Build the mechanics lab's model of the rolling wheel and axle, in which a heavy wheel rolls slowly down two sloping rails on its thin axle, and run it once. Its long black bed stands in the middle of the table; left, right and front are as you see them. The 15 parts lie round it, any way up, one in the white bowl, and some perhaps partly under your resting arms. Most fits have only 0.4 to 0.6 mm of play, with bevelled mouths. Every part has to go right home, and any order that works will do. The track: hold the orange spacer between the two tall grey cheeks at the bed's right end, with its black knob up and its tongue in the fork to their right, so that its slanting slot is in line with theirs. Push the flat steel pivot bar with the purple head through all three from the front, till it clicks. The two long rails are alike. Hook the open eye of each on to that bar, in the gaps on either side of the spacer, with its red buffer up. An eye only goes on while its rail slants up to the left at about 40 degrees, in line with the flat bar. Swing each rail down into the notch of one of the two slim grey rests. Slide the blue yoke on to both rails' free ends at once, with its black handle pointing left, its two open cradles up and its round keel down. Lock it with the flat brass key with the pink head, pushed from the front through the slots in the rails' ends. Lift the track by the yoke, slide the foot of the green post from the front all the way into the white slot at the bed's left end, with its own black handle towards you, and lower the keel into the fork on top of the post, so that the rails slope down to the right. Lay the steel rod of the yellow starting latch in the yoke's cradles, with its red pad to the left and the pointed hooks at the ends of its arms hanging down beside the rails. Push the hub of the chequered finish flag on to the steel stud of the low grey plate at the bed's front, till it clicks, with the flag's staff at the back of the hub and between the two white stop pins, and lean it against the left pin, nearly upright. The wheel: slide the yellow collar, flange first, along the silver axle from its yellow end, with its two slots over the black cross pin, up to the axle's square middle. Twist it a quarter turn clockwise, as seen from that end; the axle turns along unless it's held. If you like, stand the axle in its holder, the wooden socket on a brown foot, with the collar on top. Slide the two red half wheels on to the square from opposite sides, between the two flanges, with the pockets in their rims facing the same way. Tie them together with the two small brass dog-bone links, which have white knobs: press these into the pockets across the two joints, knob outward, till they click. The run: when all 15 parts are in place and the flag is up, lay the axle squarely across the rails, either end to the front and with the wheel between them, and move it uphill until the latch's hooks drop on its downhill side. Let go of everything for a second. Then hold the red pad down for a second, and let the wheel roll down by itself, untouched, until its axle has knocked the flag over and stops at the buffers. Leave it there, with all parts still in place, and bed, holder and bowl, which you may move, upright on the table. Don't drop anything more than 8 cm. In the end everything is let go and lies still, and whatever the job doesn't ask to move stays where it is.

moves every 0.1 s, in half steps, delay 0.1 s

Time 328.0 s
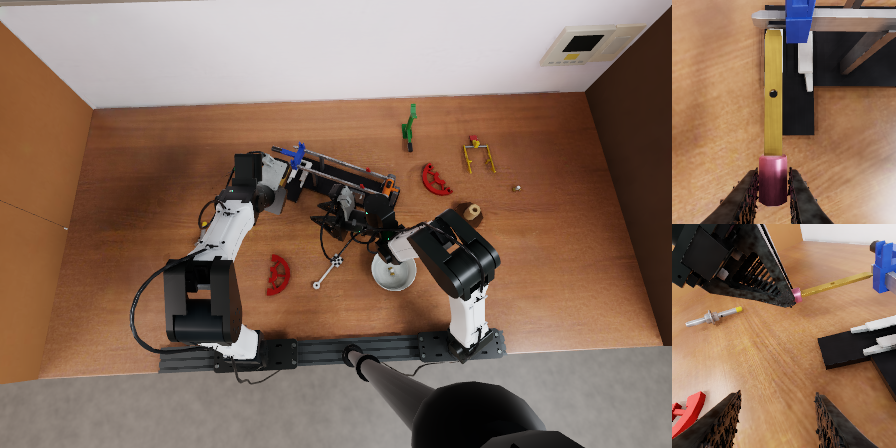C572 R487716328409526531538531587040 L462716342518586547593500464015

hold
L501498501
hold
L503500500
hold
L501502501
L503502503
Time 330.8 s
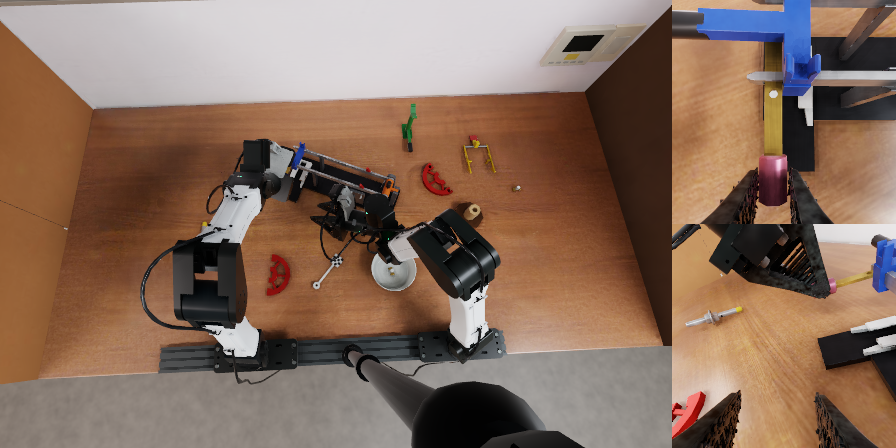C572 R487716328409526531538531587040 L465716351518586547593500464015

L505500515
L505500515
L505500515
L505500515
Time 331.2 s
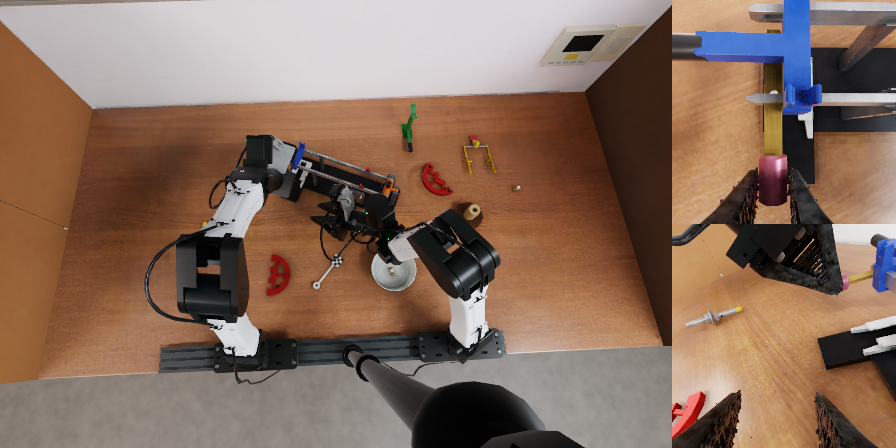C572 R487716328409526531538531587040 L466716354518586547593500464015

L505500515500500500490
L505500515
L506500514
L505500510
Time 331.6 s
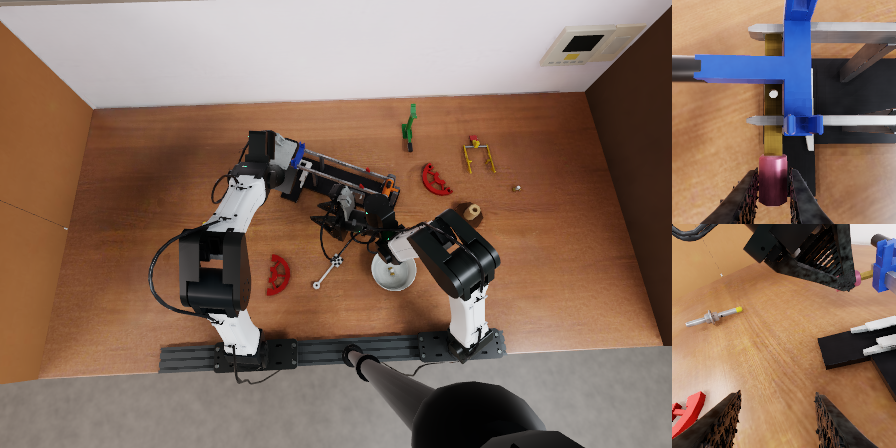C572 R487716328409526531538531587040 L468716357518586548593500464015

L505500510
L505500513
L505498510
L502498507
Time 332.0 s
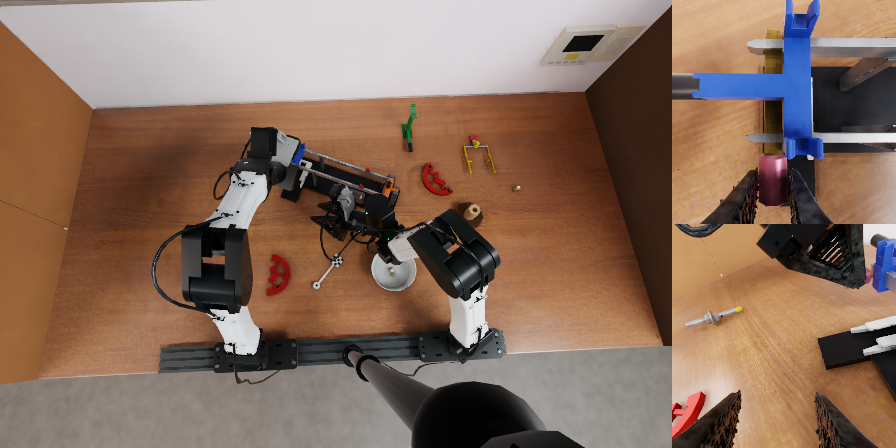C572 R487716328409526531538531587040 L468716358518586548593500464015

L502500507
L502500507
L502500507
L500500506
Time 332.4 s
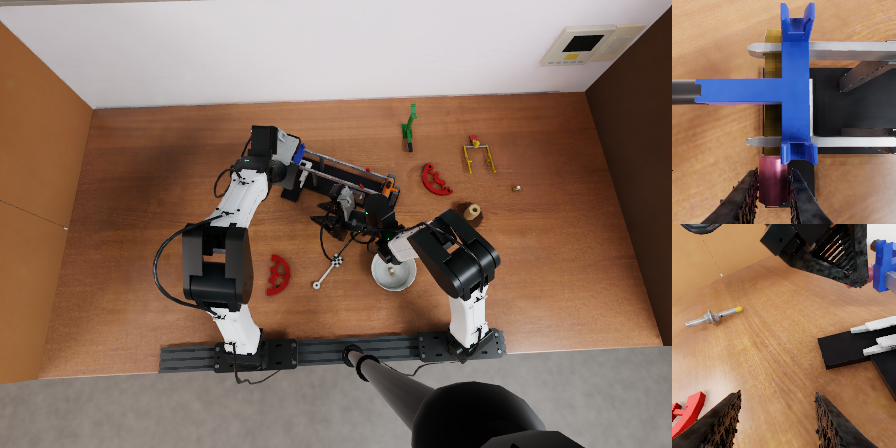C572 R487716328409526531538531587040 L468716358518587547593500464015

L500500506
L502500504
L502500504
hold
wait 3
